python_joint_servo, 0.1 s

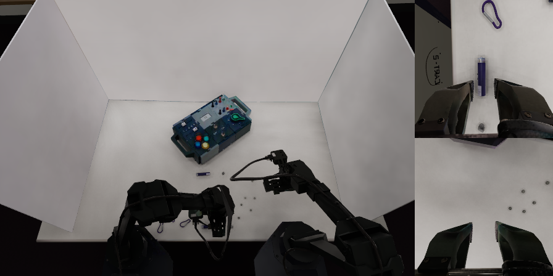R joints 10 -24 56 -1 57 2, 189 -260 151, 0 -1 -100, -16 99 -1, 29. L joints -70 23 28 1 55 -162, 99 5 41, -8 26 -96, 100 -2 -9, 27. Camera -127 5 1078, 51 0 -86, -3 -100 -2
right.servo_j([0.170, -0.419, 0.980, -0.021, 0.992, 0.027])
right.gripper.move(0.029)
left.servo_j([-1.223, 0.405, 0.483, 0.025, 0.965, -2.834])
left.gripper.move(0.027)

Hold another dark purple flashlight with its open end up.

right.gripper.move(0.030)
left.servo_j([-1.222, 0.421, 0.498, 0.022, 0.929, -2.836])
left.gripper.move(0.028)
